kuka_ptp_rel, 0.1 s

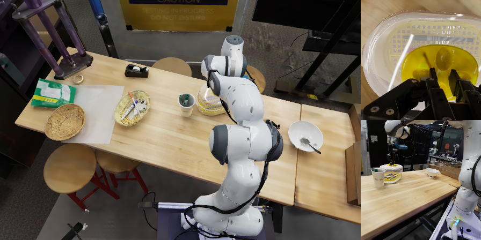R joints -13 17 10 -99 -2 117 -16, 641 -42 140, 1 1 -100, -23 97 1, 23. Camera -113 175 1202, 47 0 -88, 0 -100 0

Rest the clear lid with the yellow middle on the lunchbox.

PTP_REL {A1 0.00, A2 0.16, A3 0.03, A4 0.23, A5 -0.05, A6 -0.10, A7 -0.31}
GRIP(0.3)
